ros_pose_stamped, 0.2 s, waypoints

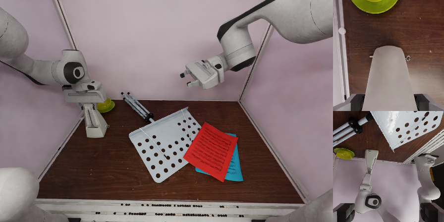R 487 -81 359, -25 91 -34, -96 -26 0, 76. L 505 422 179, -17 0 -99, 1 -100 0, 52. Camera -87 4 652, 77 0 -64, 1 -100 1
right_pose: {position: {x: 0.4873, y: -0.0809, z: 0.3590}, orientation: {x: -0.651, y: 0.496, z: 0.456, w: 0.349}}
right_gripper: {position: 0.0761}
left_pose: {position: {x: 0.5055, y: 0.4223, z: 0.1790}, orientation: {x: 0.996, y: 0.006, z: -0.086, w: 0.001}}
left_gripper: {position: 0.0523}

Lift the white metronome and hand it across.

right_pose: {position: {x: 0.4871, y: -0.0811, z: 0.3590}, orientation: {x: -0.651, y: 0.496, z: 0.456, w: 0.348}}
right_gripper: {position: 0.0779}
left_pose: {position: {x: 0.5042, y: 0.4217, z: 0.1879}, orientation: {x: 0.996, y: 0.006, z: -0.086, w: 0.001}}
left_gripper: {position: 0.0109}
